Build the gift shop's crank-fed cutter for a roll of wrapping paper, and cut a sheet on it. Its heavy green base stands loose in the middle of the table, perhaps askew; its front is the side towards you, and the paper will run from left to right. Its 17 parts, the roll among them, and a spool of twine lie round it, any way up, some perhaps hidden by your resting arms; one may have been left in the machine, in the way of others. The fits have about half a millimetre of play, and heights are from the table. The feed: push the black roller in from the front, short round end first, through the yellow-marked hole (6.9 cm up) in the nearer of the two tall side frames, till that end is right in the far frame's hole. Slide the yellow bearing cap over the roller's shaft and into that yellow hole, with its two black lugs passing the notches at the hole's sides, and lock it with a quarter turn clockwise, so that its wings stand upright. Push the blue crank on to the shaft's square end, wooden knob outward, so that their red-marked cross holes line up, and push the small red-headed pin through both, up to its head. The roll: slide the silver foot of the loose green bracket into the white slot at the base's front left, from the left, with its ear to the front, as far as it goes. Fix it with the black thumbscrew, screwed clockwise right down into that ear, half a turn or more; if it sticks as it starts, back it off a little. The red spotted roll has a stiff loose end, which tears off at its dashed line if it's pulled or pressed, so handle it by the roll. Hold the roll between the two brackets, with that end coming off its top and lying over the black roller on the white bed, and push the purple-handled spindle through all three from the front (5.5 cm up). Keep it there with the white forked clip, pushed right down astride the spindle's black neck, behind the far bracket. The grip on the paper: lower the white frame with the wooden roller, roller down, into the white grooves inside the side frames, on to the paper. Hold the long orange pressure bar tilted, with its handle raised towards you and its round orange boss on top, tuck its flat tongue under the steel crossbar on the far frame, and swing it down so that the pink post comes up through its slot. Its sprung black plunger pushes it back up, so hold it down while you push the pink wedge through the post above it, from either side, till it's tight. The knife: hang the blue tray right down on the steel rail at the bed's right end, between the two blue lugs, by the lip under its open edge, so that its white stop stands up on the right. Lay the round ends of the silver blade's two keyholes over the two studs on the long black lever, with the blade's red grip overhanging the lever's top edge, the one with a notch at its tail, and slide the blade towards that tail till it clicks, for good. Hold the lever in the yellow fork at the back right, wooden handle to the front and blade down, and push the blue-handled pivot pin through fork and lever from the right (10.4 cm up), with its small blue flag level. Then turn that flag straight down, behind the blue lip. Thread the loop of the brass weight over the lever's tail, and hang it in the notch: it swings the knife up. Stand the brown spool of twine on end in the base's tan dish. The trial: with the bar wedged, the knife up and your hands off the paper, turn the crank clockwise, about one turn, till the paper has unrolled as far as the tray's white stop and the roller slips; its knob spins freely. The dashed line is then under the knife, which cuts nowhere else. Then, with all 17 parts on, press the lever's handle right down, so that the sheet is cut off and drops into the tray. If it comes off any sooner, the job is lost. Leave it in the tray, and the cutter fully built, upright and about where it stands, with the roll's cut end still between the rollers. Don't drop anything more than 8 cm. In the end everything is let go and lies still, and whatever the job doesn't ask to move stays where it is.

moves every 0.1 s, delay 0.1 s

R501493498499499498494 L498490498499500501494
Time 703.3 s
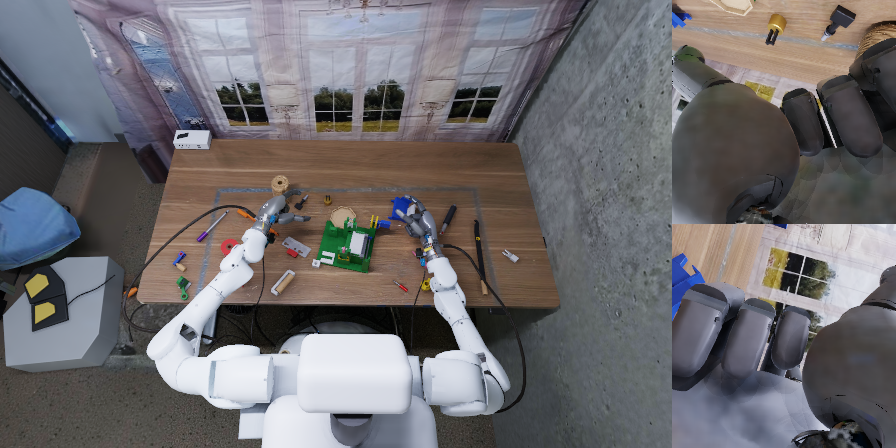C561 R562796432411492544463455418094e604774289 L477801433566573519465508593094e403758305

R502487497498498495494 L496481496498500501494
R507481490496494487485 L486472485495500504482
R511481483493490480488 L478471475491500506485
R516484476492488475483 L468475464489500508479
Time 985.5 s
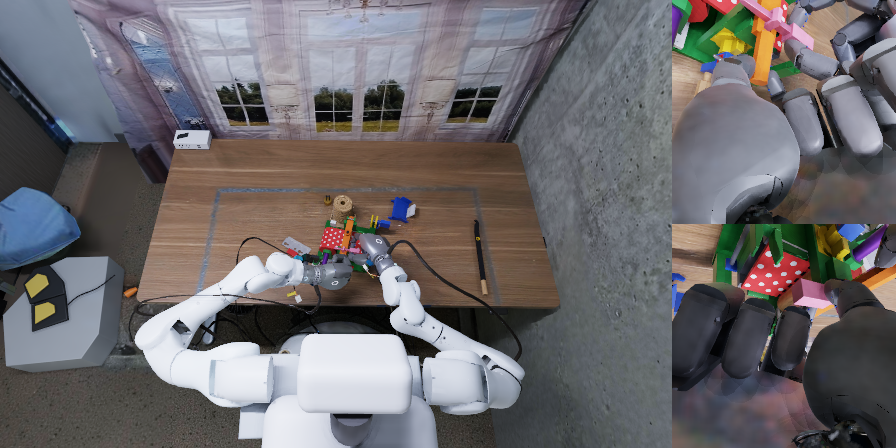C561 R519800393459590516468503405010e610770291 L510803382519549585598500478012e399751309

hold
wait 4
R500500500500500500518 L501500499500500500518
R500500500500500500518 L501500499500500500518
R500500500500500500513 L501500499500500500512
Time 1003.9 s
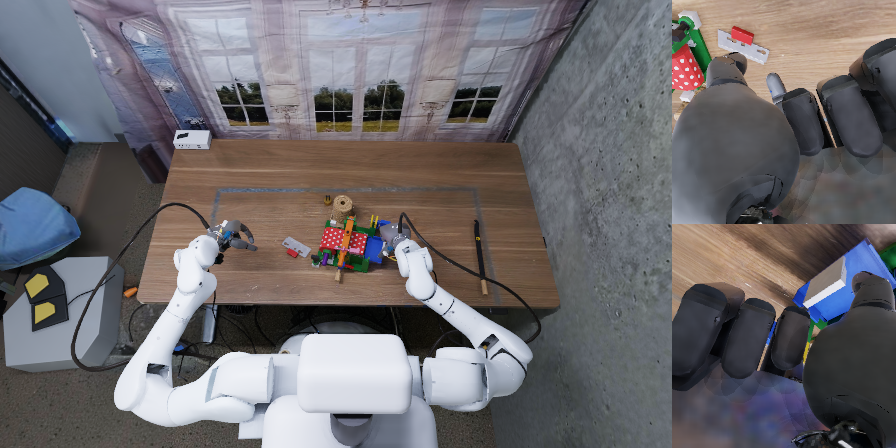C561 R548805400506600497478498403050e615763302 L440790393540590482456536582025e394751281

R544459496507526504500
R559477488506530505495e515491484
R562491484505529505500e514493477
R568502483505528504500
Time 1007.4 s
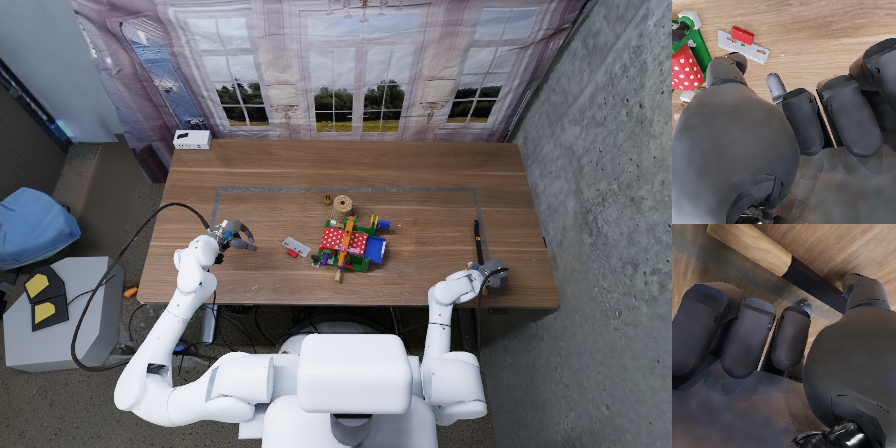C561 R637831390501597525400500505036e571785282 L440790393540590482456536582025e394751281

R500504501501500500465
R500501500501500500465e494500501
R500501499500500500489
R500501499500501500490
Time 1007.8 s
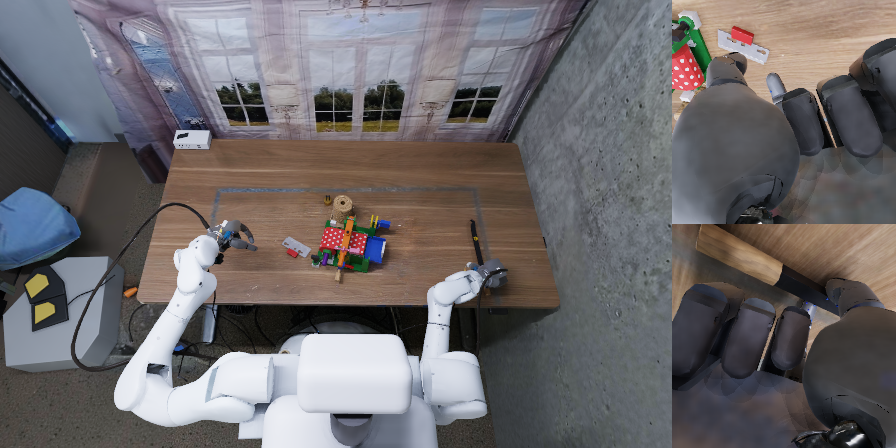C561 R637832391502597526400500505013e570785283 L440790393540590482456536582025e394751281

R500501500500501500490
hold
hold
hold
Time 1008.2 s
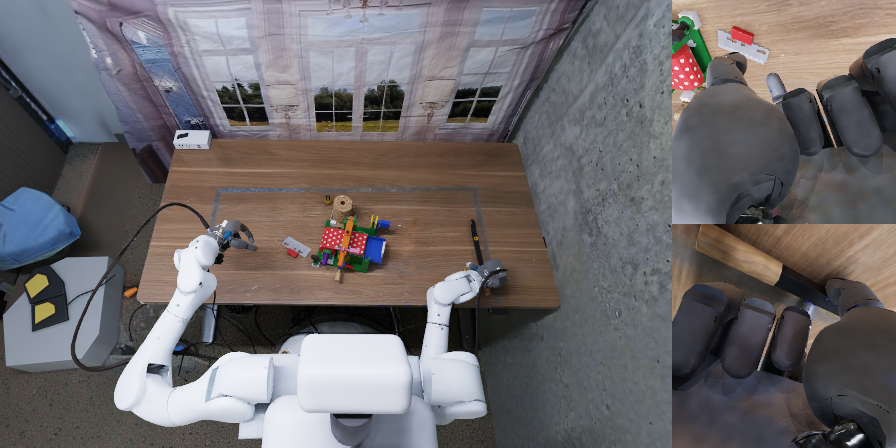C561 R637832391502597526400501505013e569785283 L440790393540590482456536582025e394751281

hold
R499494499 L507499499503504504500
R499488499 L514497499506508508500
R496471503500499498490 L531494496511515514500
R493458505501499496490 L542492494514520518500
R480453513502499492490 L553491491514523519500
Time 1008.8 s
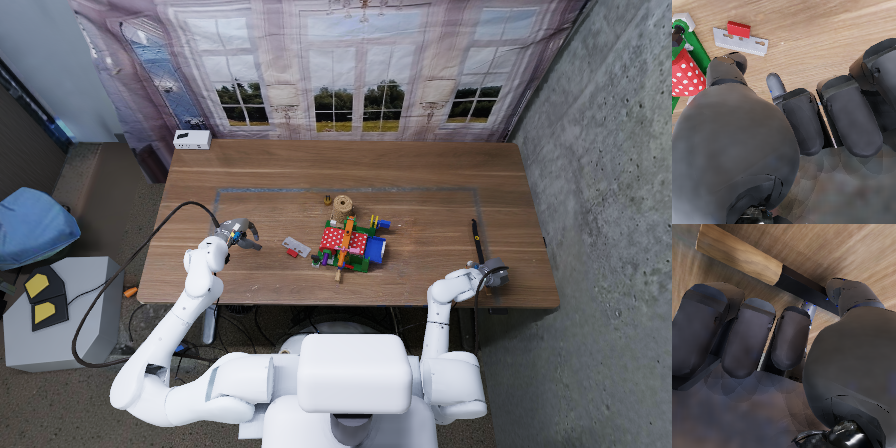C561 R636826390503597524400502506013e569785284 L446787394524597490463519591025e393748282

R469455517502499489490e473499515 L555491490514522519500
R470464516501498493490e470499514 L558490491515522519500
R479472511501499498490 L559491492515522519500
R494483505 L560492492514522519500
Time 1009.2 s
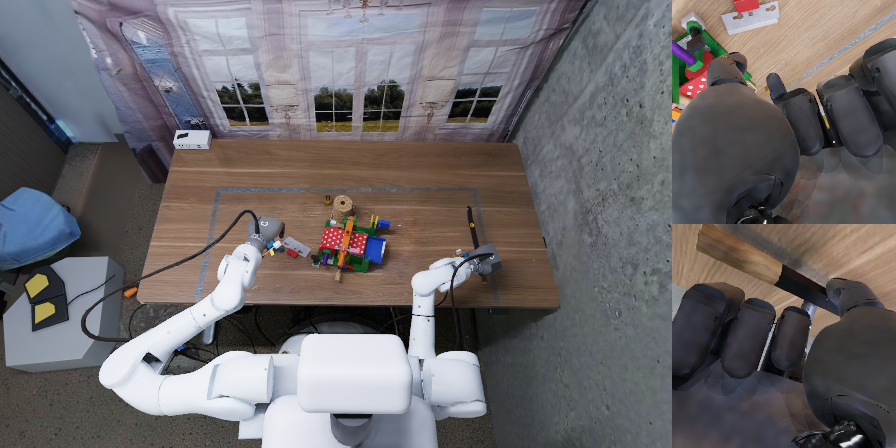C561 R628811394514596525401513505013e564785287 L466782392495599510490489599025e390741290

R497492504 L561493491513523520500
R499498501 L565493491514524520500
L563493493514523519500
L559494496513522519500
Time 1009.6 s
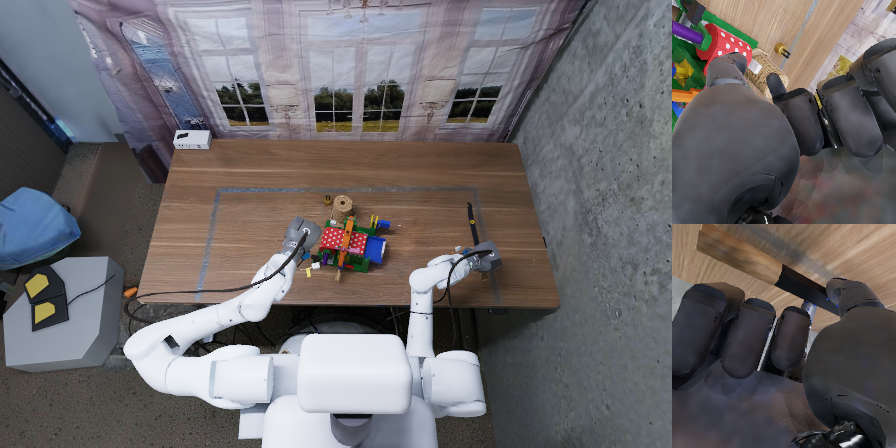C561 R627808395515596526401514506013e562785289 L491776390473587541530468590025e398751304

L556493499514521519500
Re495500500 L554492501515521520500
Re495500500 L554493502515521520500
L552494506515521520500
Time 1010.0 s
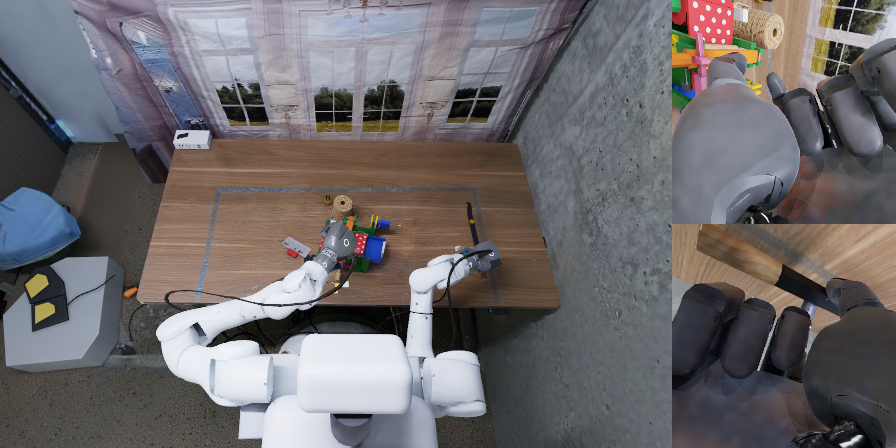C561 R627808396514596526401513505013e562785289 L512773391466566567564464568025e410759316

L550494509516522520500
L542497514515520519500
L535500518514518518500
L521504522509512512500e508485524
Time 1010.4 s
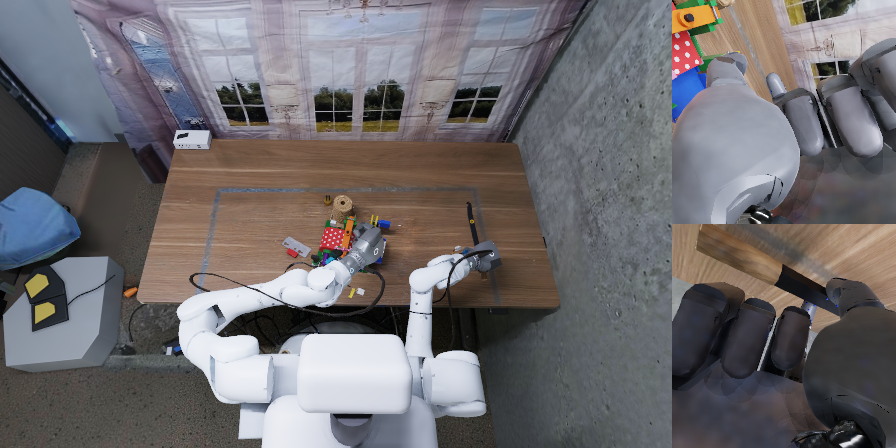C561 R627808395515595526401514505013e561785289 L528771395473544585586471542025e418759327

L510507523505507507500e503487516
L502505515502502503500
L499503505
L501501500
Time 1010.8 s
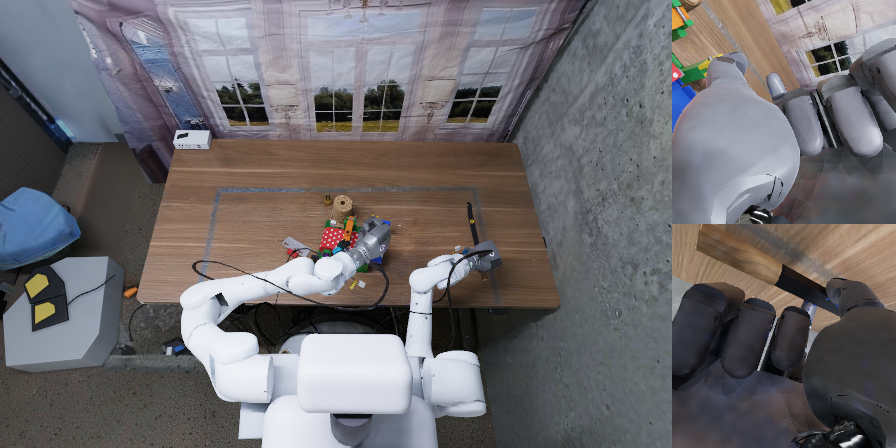C561 R627808395515595526401514505013e561785289 L532773401477536590591476533025e419755332

hold
hold
hold
L502500499
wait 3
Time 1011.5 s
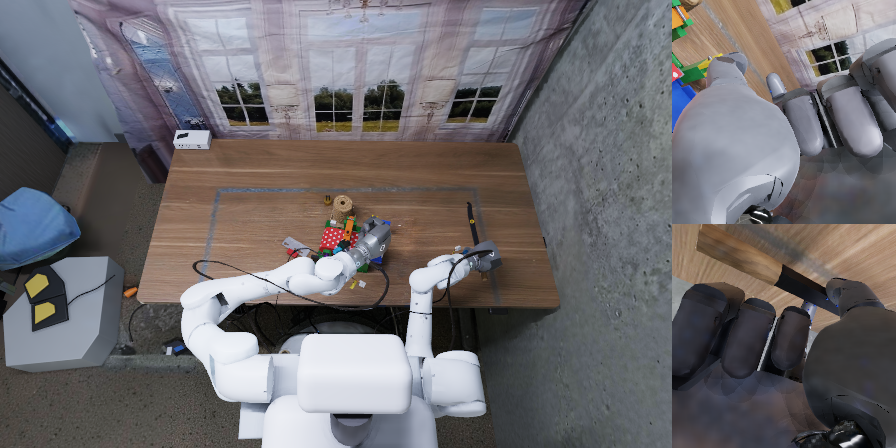C561 R627808395515595526401514505013e561785289 L532773401477536590591476533025e420755332

hold
R500500501e501500500
R499501502500499500490e502500500
R498502505501498501490e504500500
R496504508501497502490e506500500
R495504509501496503490e508500501
R495504511501496503490e509500501
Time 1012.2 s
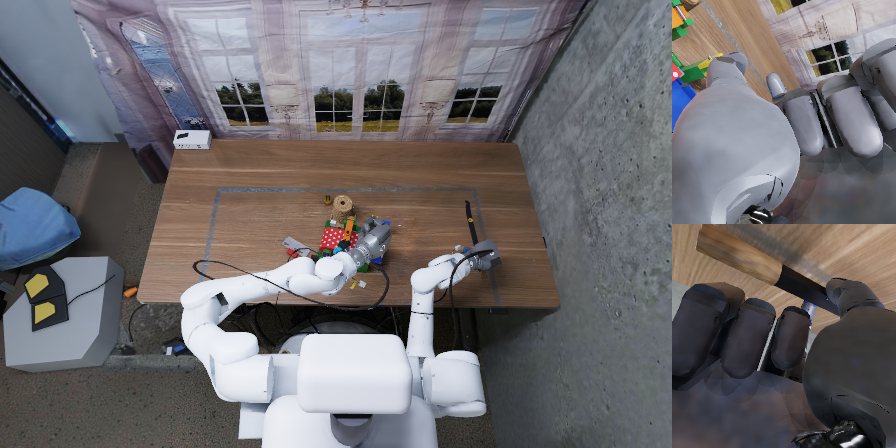C561 R626809397512595527401512503013e563785289 L532773401477536590591476533025e420755332

R494504513502495503490e511500501
R492504516502494504490e513500502
R491505516501493505490e515500502
R490505518502493505490e516499502
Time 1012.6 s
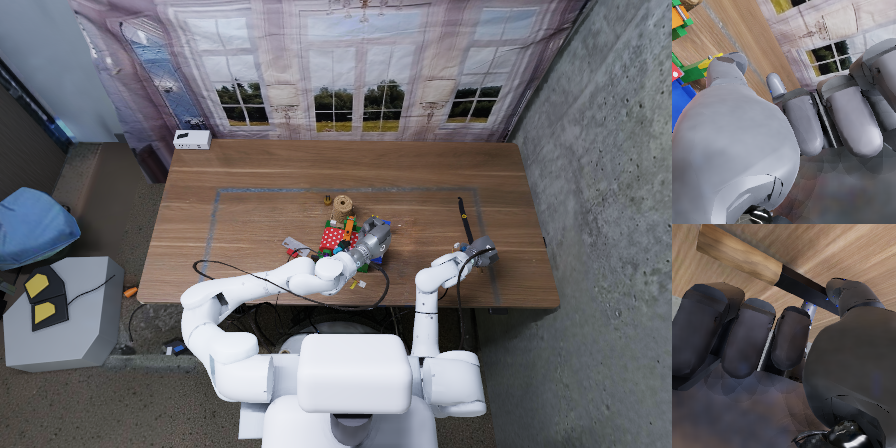C561 R624811403504595530400506496013e567785289 L532773401477536590591476533025e420755332

R489505519502492506490e517499502
R487505519502492506490e519498502
R486504518502492506490e520498503
R484504518502491506490e521497502
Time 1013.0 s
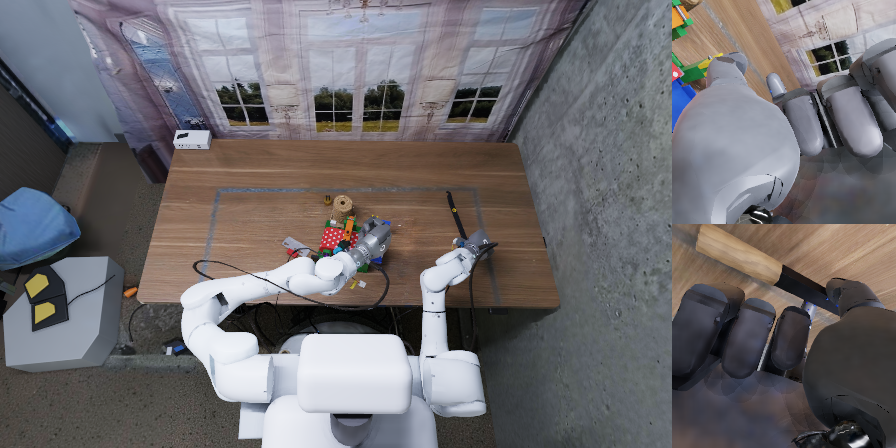C561 R618813410492594533401497485013e574784290 L532773401477536590591476533025e420755332

R482504517501490507490e522496503
R481503517501490508490e523495503
R481502516501491508490e523494504
R479502514501490508490e524494503
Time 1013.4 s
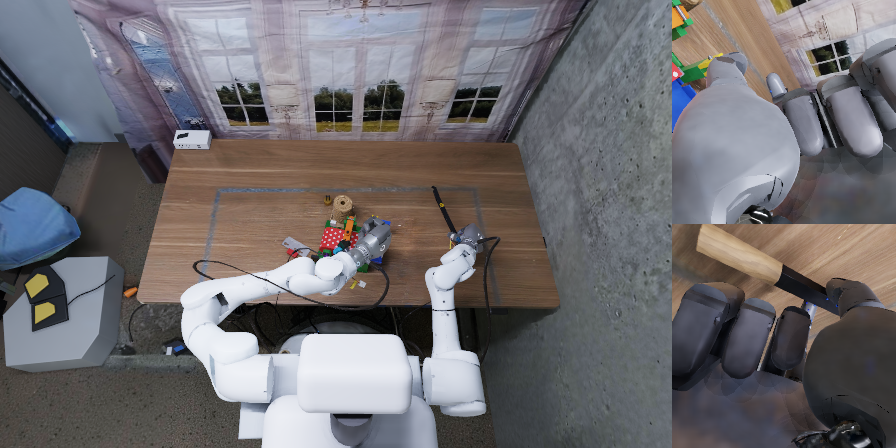C561 R611815417477591533405486472013e583783290 L532773401477536590591476533025e420755332

R477502513501490508490e524493503
R477501510500490509490e525491503
R476500508500490509490e525490504
R477499506500491509490e525489503
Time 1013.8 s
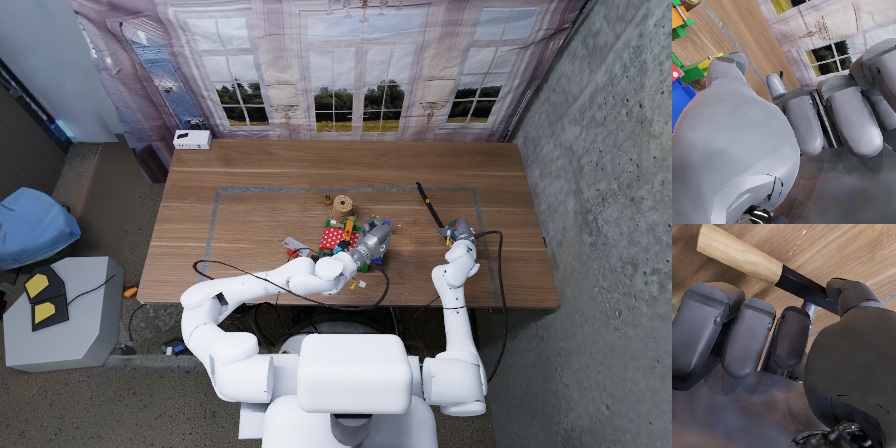C561 R601815422460587530413474459013e592780291 L532773401477536590591476533025e420755332

R476498503499491509490e525488504
R475497501498491510490e525487504
R475495500498491510490e524486504
R476494498498491510490e524485504
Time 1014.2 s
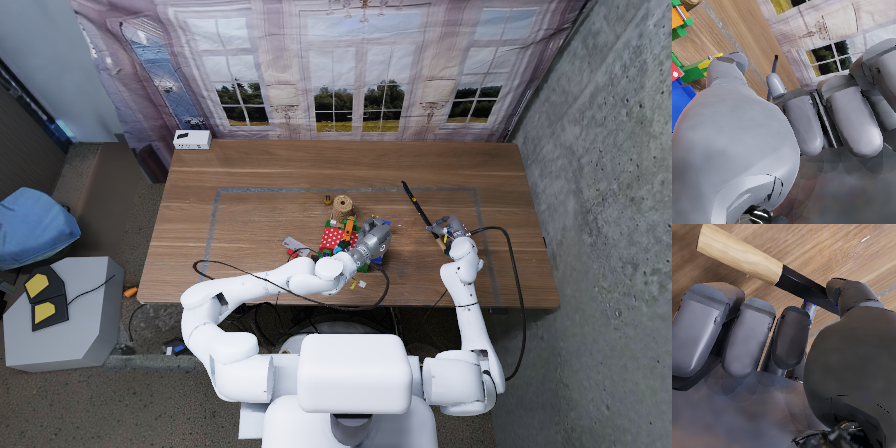C561 R590814423444579523423461449013e602775292 L532773401477536590591476533025e420755332

R478494495497492510490e523484503
R479493492497493510490e523483503
R479491491496494510490e522482502
R480490490496494510490e521481503
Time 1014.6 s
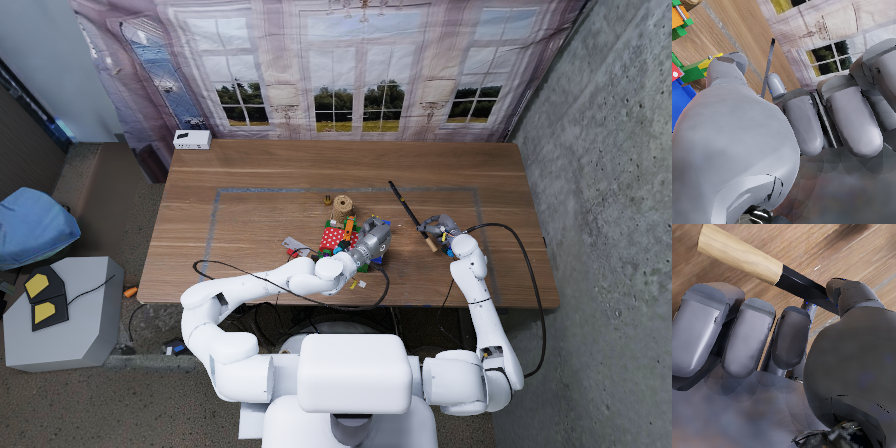C561 R578811420428569513438446443013e612768293 L532773401477536590591476533025e420755332

R480488489496494510490e520481503
R482488488495495510490e519481502
R484488487495496510490e518480502
R486486488495497510490e517480502
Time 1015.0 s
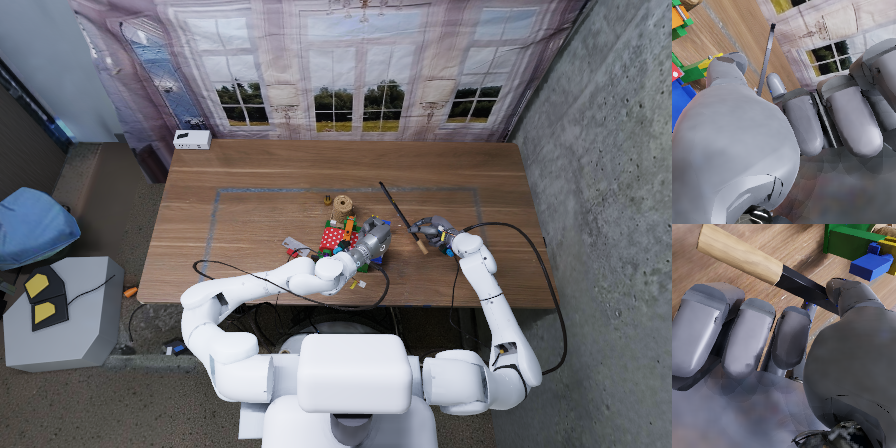C561 R570806416419558504451435442013e618762294 L532773401477536590591476533025e420755332

R487486487494497509490e516480502
R488486487494498509490e515480502
R490484488495499509490e514480501
R491484488495499508490e513480501
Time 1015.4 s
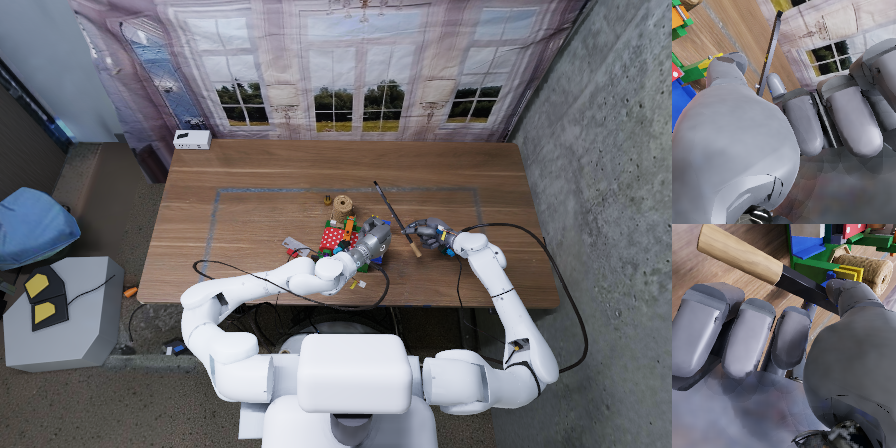C561 R563799411410544497464424446013e625753294 L532773401477536590591476533025e420755332

R491485488494499508490e511481501
R491485489494499508490e510482502
R493485491495500507490e509482501
R496486493495501506490e508483501
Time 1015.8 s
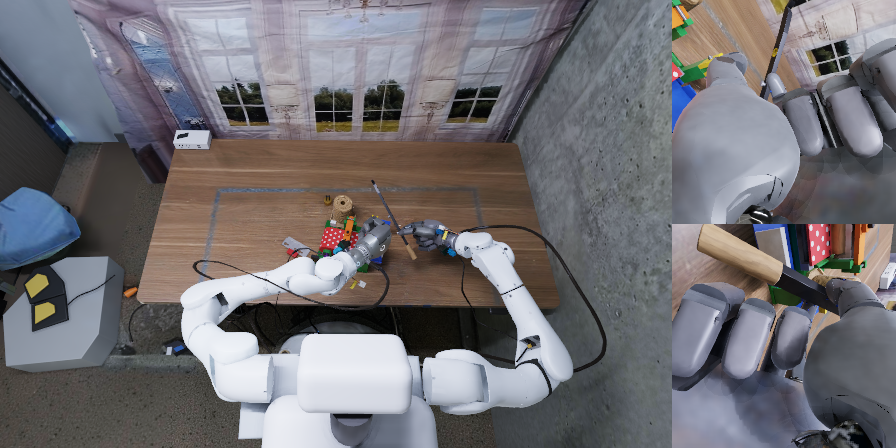C561 R560793407406534493474417451013e629747294 L532773401477536590591476533025e420755332

R496487493495500506490e507484501
R496487493495500506490e506485501
R497488495496501505490e506487500
R498489496496501504490e505488500
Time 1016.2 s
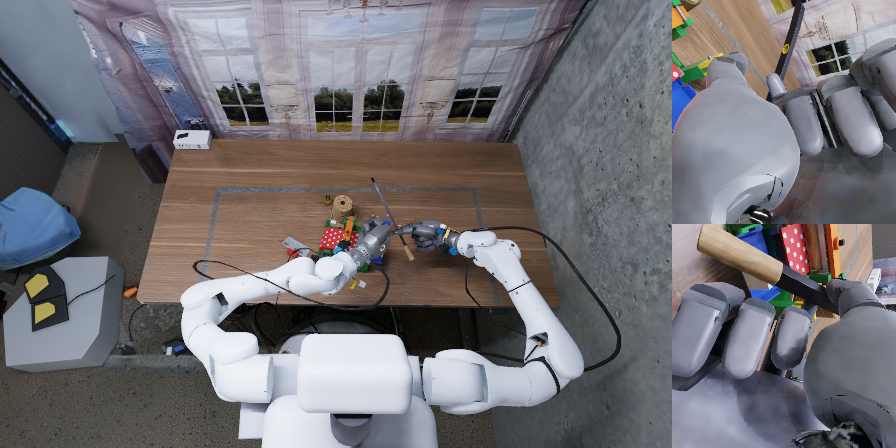C561 R557787404403525492481412457013e631741295 L532773401477536590591476533025e420755332

R498491496497501504490e504490500
R499492497497501503490e503491500
R500495497497501502490e502493500
R500496497e502495500
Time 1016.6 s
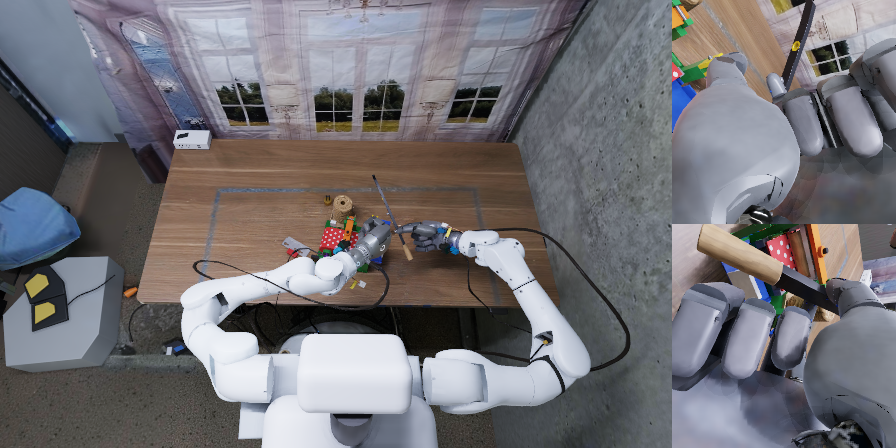C561 R556783403402519493485409460013e633737295 L532773401477536590591476533025e420755332

R500498498499500501490e501497500
Re501498500
hold
hold
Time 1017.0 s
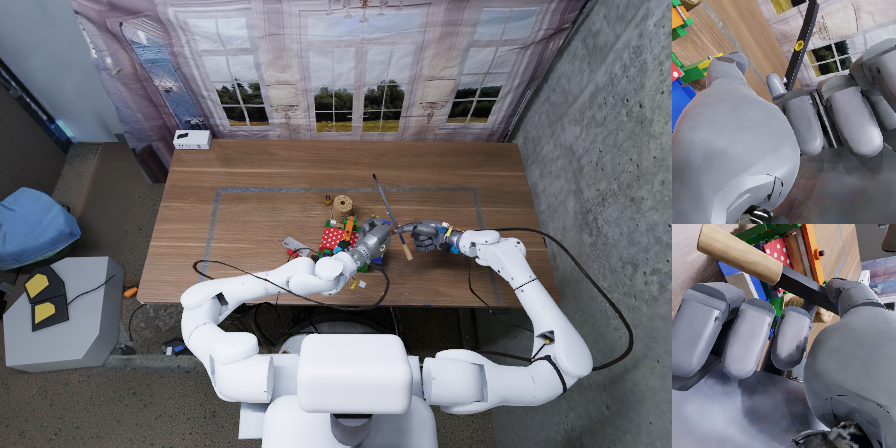C561 R556782402402518493486409461013e633737295 L532773401477536590591476533025e420755332

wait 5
R489503500 L498503507
R477506499 L496506514
R468506497 L494506516
R470504497 L493504514
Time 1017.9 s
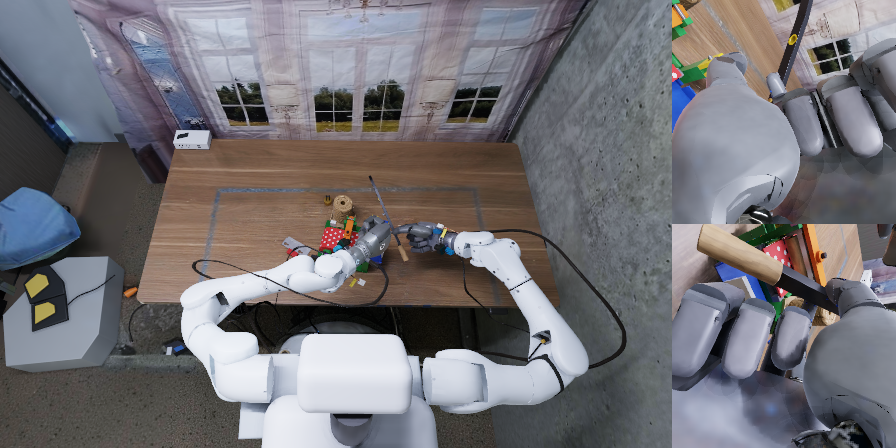C561 R551784402402518493486409462013e632739296 L532774404478537590591476532025e419755333

R475503498 L496502510
R480502499e492515505 L496501508
R484502499e493513504 L497500507
R487501500 L497500505
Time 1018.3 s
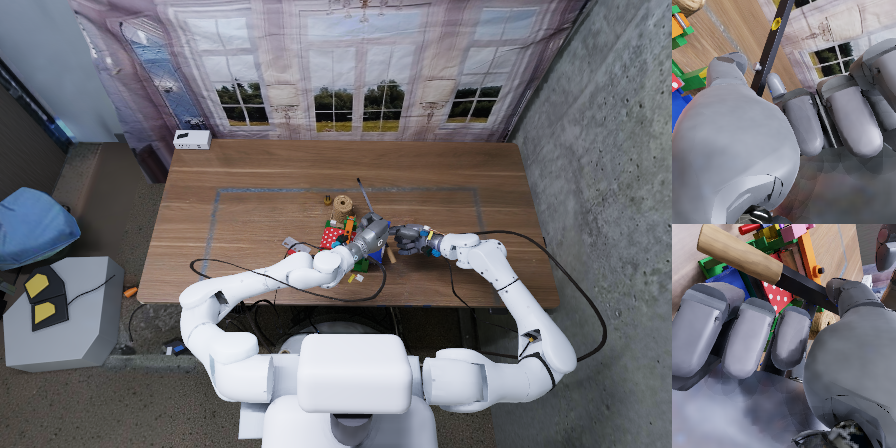C561 R542786401402518493486408462013e629745298 L531776407477537590591476533025e419754333

R490500500 L498499503
R491501499 L498499501
R491501499 L498499501
R490501499 L498499501
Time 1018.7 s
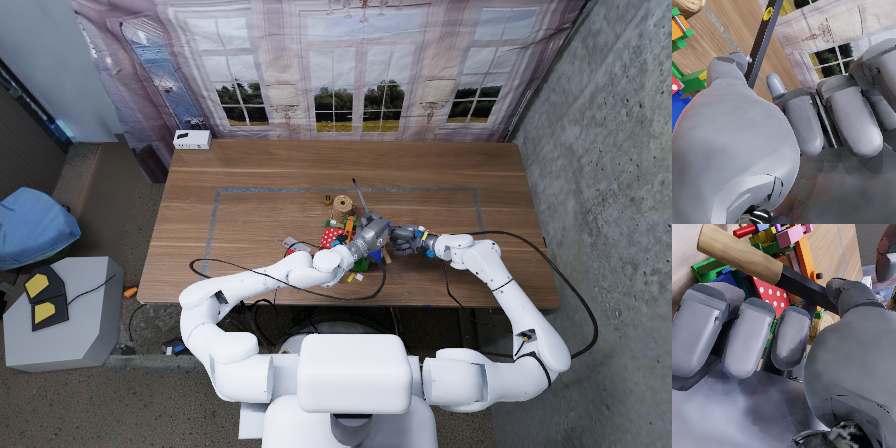C561 R539787402402518493486409462013e628747299 L531776408477537590591476533025e419754333

R491500500 L499499501
R493500500 L499499501
R496499499
R498499499
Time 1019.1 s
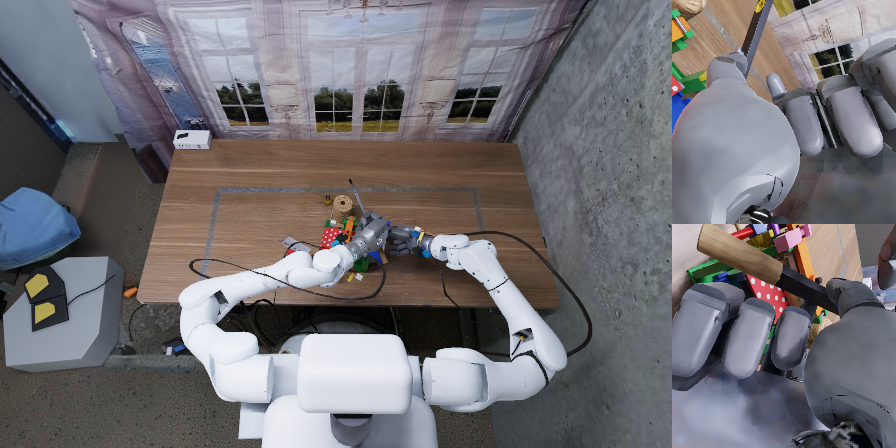C561 R537787402402518493486409462013e627749300 L531776408477537590591476533025e419754333

hold
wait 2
L498502505
L498504509
L495506515500500501500
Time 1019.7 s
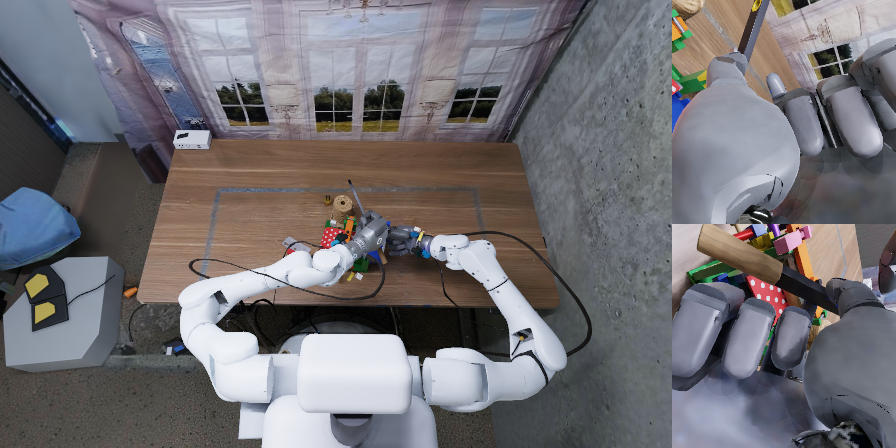C561 R536787401402518492486409462013e627749300 L531776409478537590591476533025e419754333

L495507517
L495505514
L496505511
L497503510
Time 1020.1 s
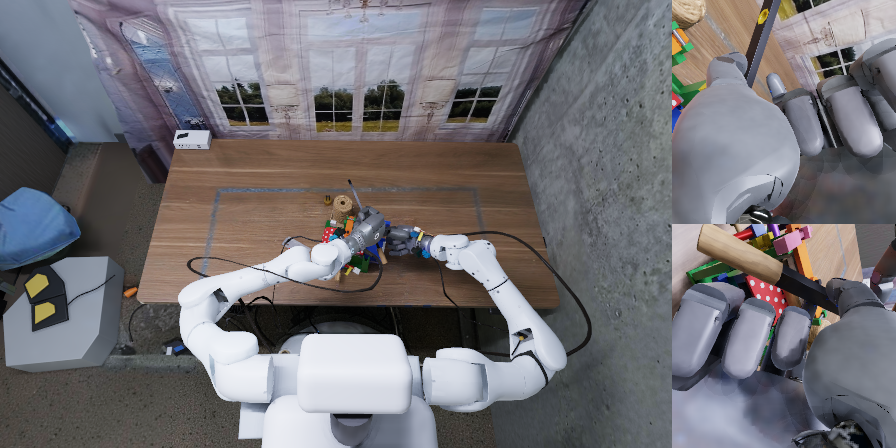C561 R536787401402518492486409462013e627749300 L529778414477536590592476532025e419753333

L497503510
L497502509
L498502507
L498502507
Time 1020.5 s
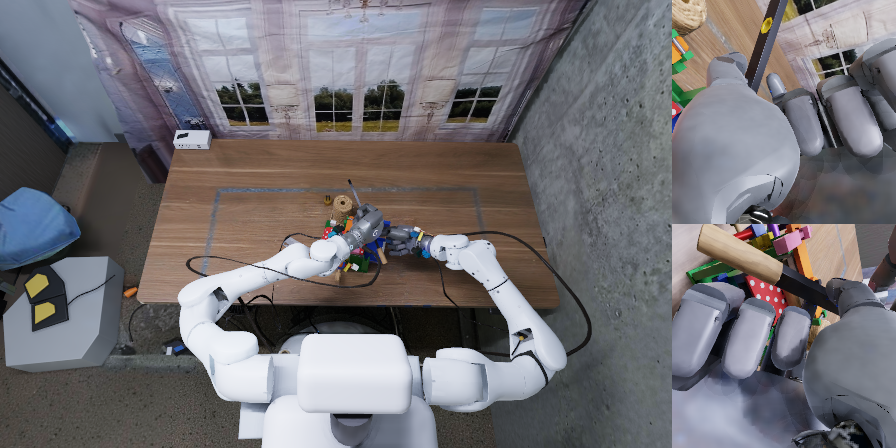C561 R536787401402518492486409462013e627749300 L528780417477536590592476533025e419753334

L498502507
L498502507
L499500504500500501474
L500500502500500501474
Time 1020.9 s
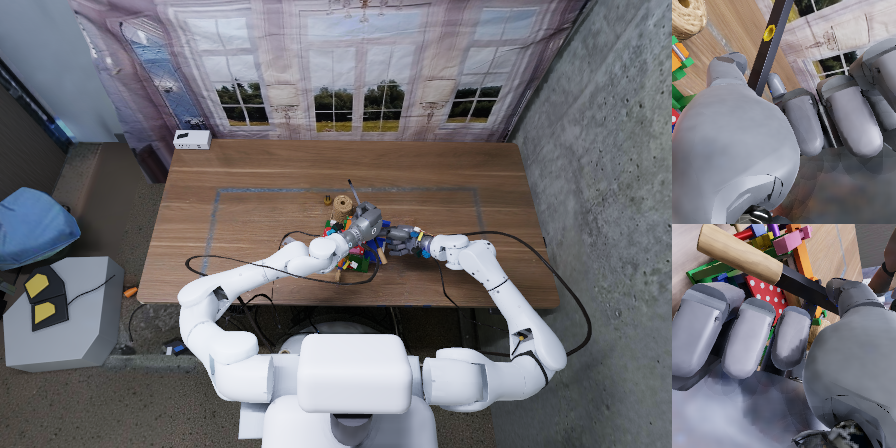C561 R536787401402518492486409462013e627749300 L528780419477536590592476533015e419753334

L501500501500500500495
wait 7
R499500500500500500519
R499500500500500500519
R499500500500500500514
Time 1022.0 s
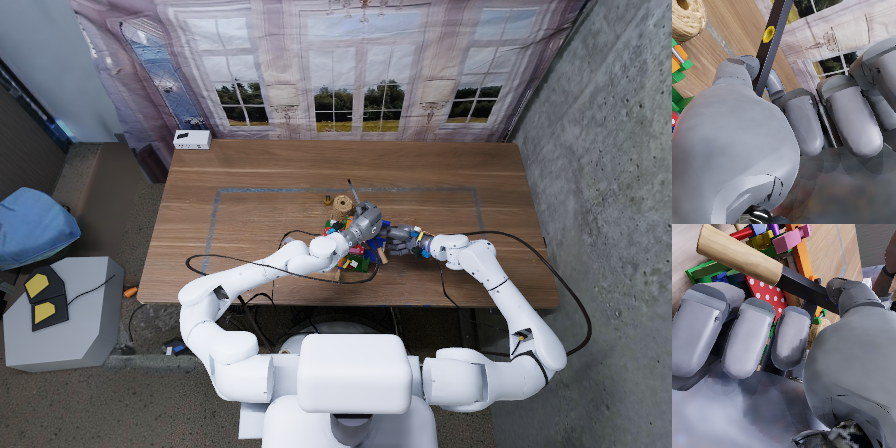C561 R536787401402518493486409462019e627749300 L528780420477536590592477533006e419753334

hold
hold
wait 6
R507499500
R513498501
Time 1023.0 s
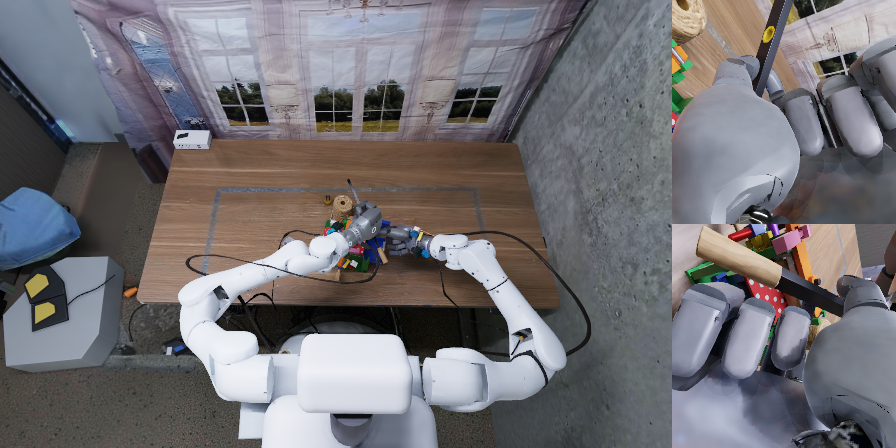C561 R536787401402518492486409462027e627748300 L527780420477536590592477533006e419753334

R525496503
R534496505
R546508516494502502508
R553521526489503504508
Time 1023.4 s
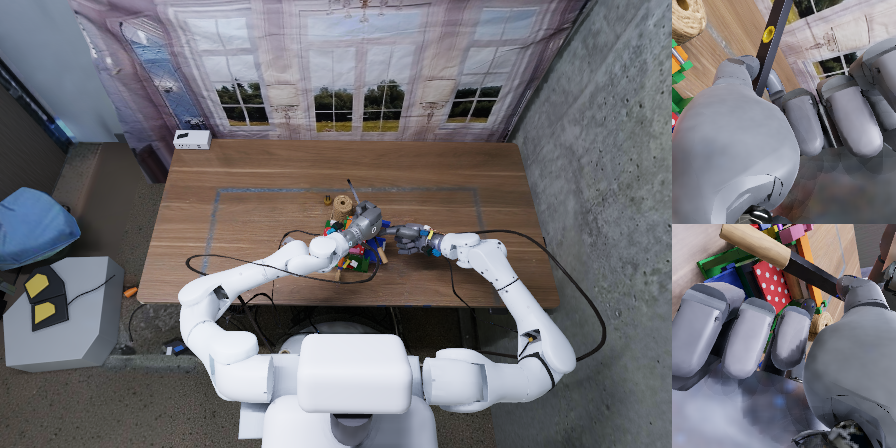C561 R545786402402516491488408463029e629745299 L527780420477536590592477533006e419753334

R550535536486505505510
R539540540485505507507
R521542539484504507508
R510540538484504507506
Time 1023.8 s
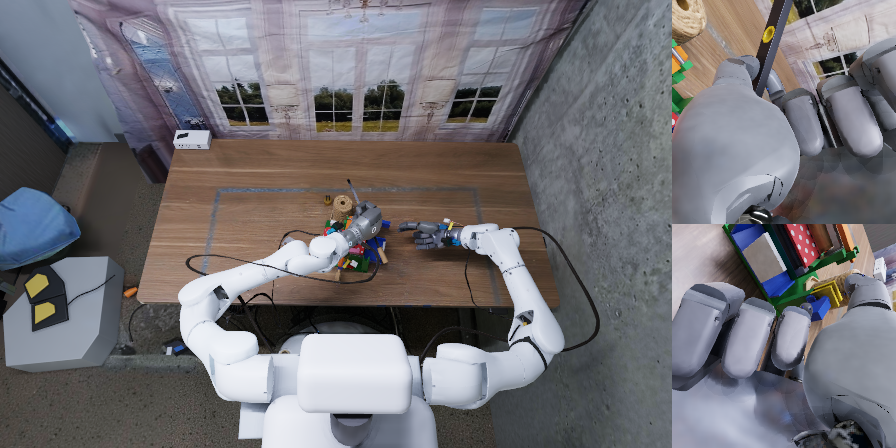C561 R563801414400507494495402482040e625745310 L527780420477536590592477533006e419753334

R493524528490503505500
R484513517494502502500
R488503508
R497502503
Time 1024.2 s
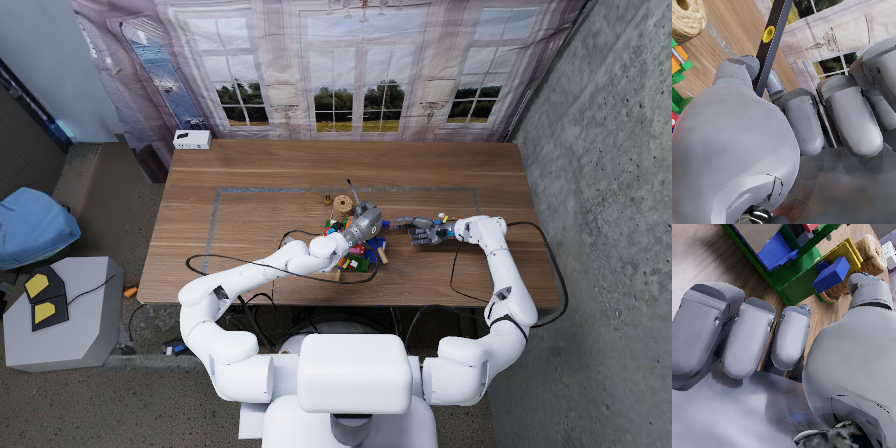C561 R560810423400500497500400496044e615748325 L528780420477536590592477533006e419753334

R503501501
R503501500
R503501500
R502501500
R502501500
R502501500
R502501500
R502501500
R502501500
R502501500
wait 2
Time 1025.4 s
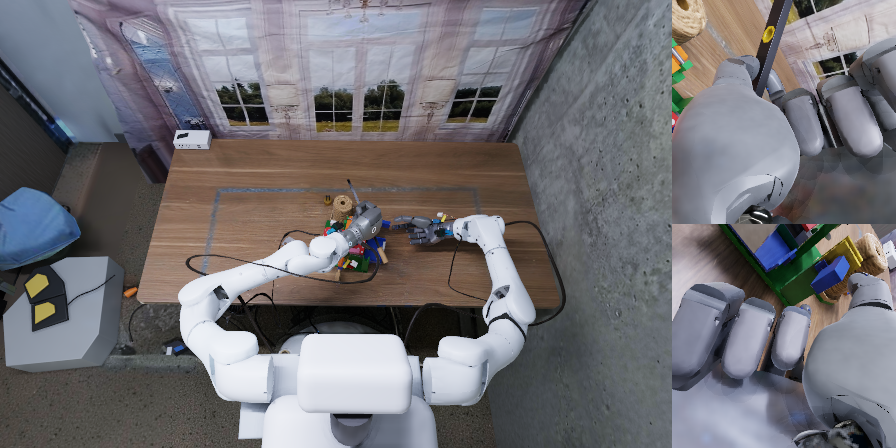C561 R560810423400500497500400496044e614748326 L528780420477536590592477533006e419753334

hold
hold
R495500500499500502500
R490500500497499502500
R486500500497499502500
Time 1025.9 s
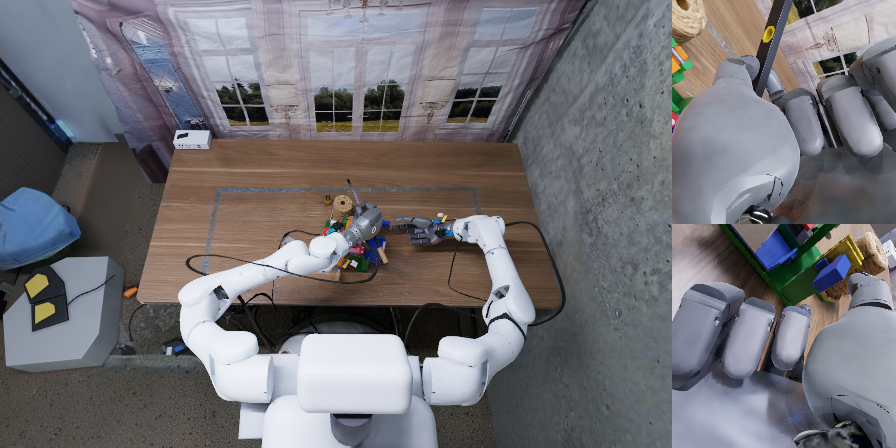C561 R559811423400499497501400498044e614748326 L528780420477536590592477533006e419753334

R486498501
R488498501
R489498500499500501500
R491498500
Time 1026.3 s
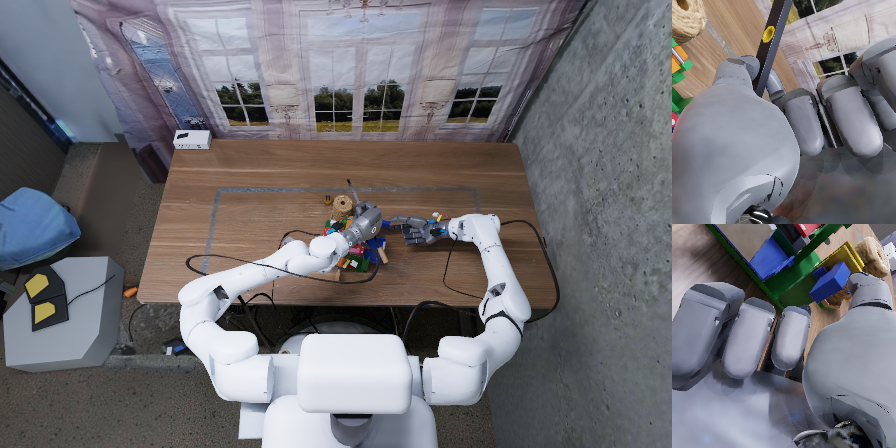C561 R555810423400498497502400500044e612748328 L528780420477536590592477533006e419753334

R491499500
R491499500
R491498499
R494499499500499501460
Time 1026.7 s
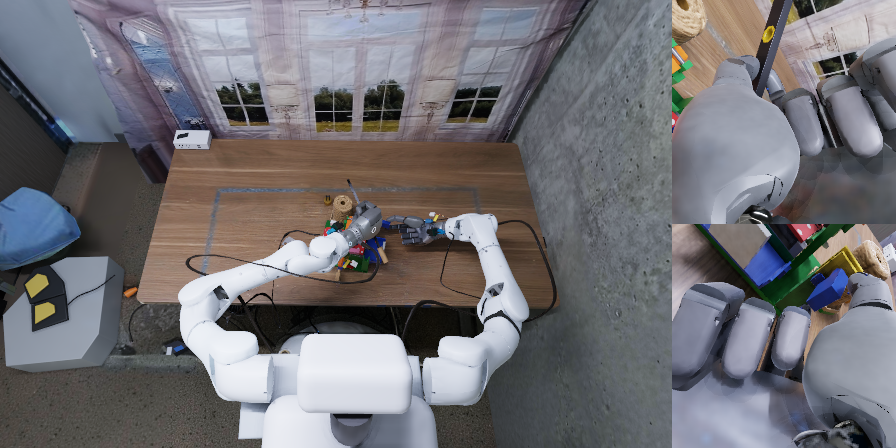C561 R553810423400497497503400500044e611749328 L528780420477536590592477533006e419753334

R496499500500499501460
R497499500500500500476
R497499500500500500476
R497499500500500500476
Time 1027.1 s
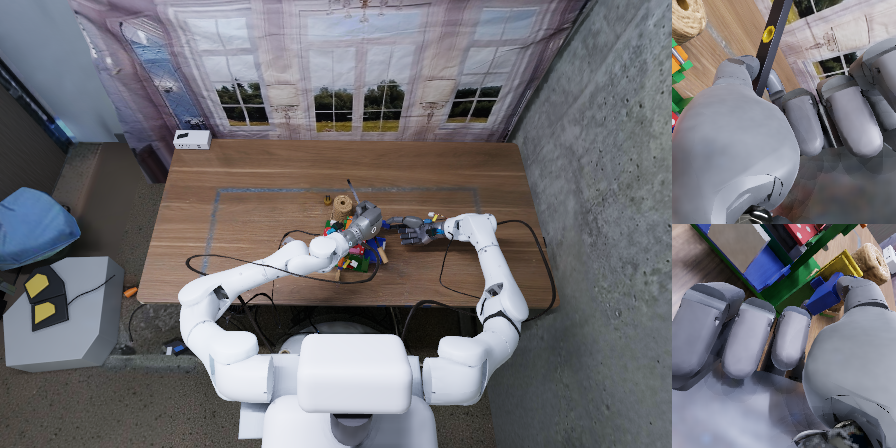C561 R552810423400497497503400501027e611749328 L528780420477536590592477533006e419753334

R497499500
R497499500
R497500500
R497499500
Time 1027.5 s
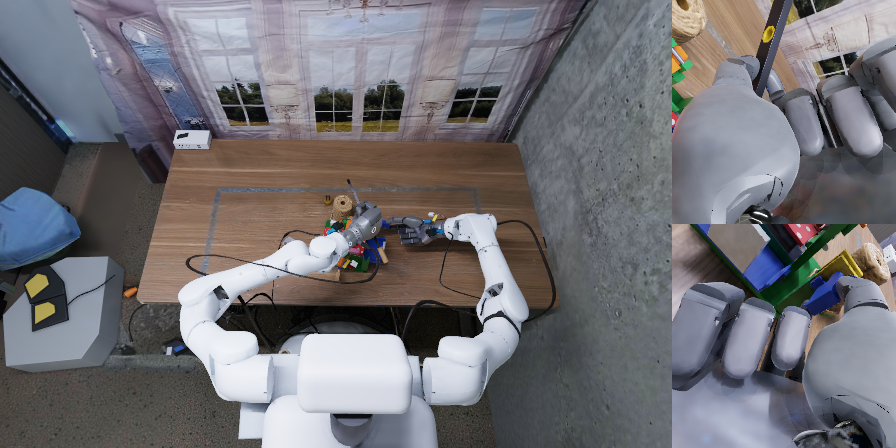C561 R552810423400497497503400501027e612749327 L528780420477536590592477533006e419752334

R498499500
R498500500
R498500500
R498499500
R497499500
R498499500
R498500500
R498500500
R498499500
R497499500
R498499500
R498500500
R498500500
R498499500
R497499500
R498499500
R498500500
R498500500
R498499500
R497499500
R498499500
R498500500506500499490 L501501499498502501497
R499500500511500497490 L502502499496505502497
R499500500514500497490 L503503502494509503497
R498500500515500497490 L501505505492511504497
R499500500517500496490 L501507506491512505497
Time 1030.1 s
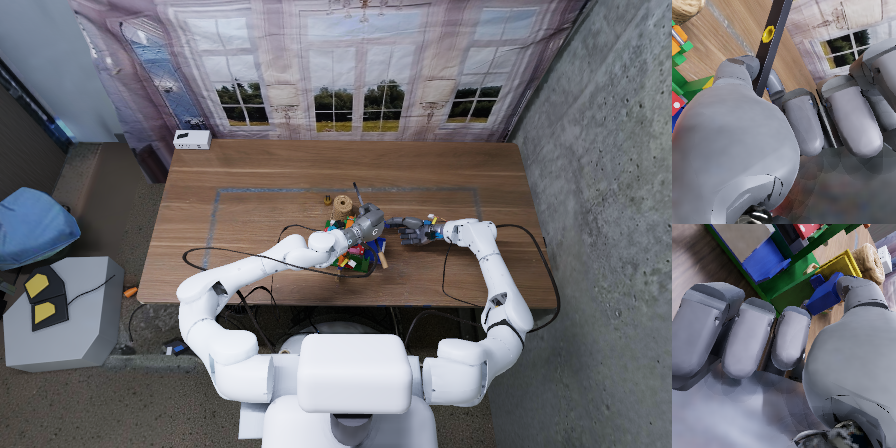C561 R552810423400501497499401486027e614752321 L531783417486543589595481524006e419749337

R499500499518500495490 L501507507491512505497
R499500499518500495490 L503508507491512505497
R499500499518500496490 L505509505491512504497
R499500499519500496490 L505511505490513504497
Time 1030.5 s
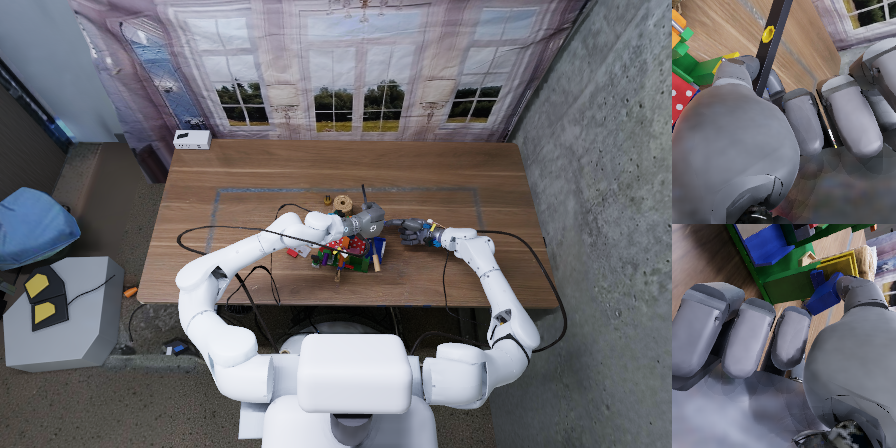C561 R552810423400509498492408462027e617756311 L533786417500555584599489507006e420741343

R499500499519500496490 L504513505490513505497
R499500499519500496490 L504514506490512505497
R499500499519500496490 L504515505491512505497
R499500499511501498490 L500510505495506504497
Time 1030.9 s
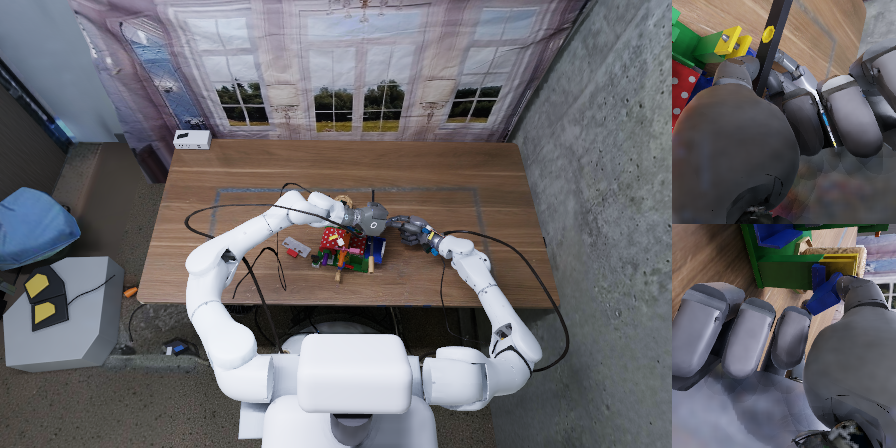C561 R552810424401516502486422439027e618759304 L537791417512566574599494488006e427735351

R499500499509501499490 L498510505496504503497
R499499500511500498490 L501511503495506502497
R498500499511500498490 L501511503495506503497
R498500499507500499490 L498507504497503502497
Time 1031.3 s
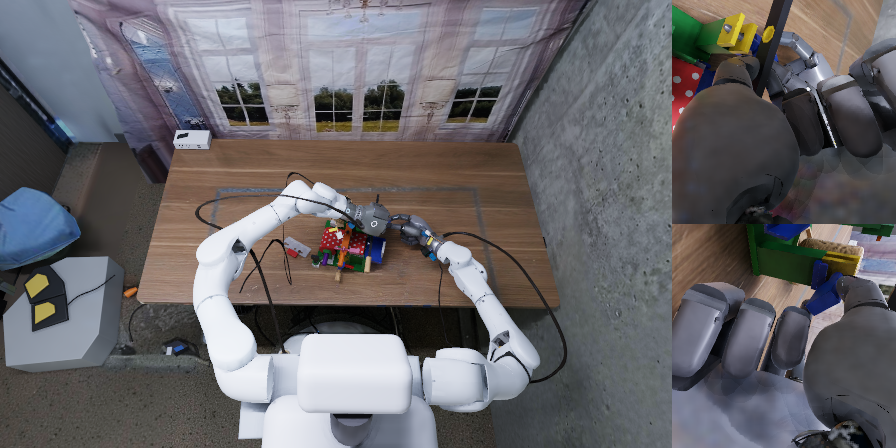C561 R552810424402519505483433427027e617762300 L538796417517572567598497479006e434731355

R499500500507500499490 L498506504498502501497
R499500500508499499490 L498507503
R499500500509500499490 L499507503499501501497
R499500500509500498490 L500507502499501501497
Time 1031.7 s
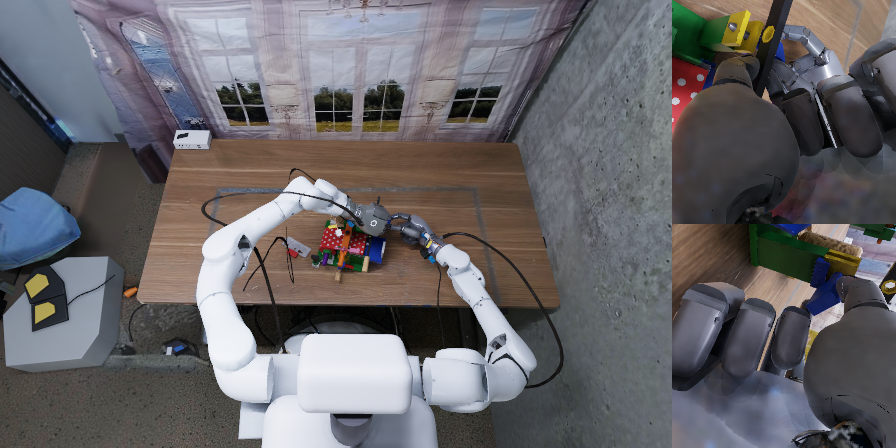C561 R552810424402521507482442421027e615764299 L538798417518574565597497476006e437730356

R498500500506500499490 L500505503
R498499500509500499490 L499502503
R499499500514500497490 L498499503
R499500500516500497490 L499499502
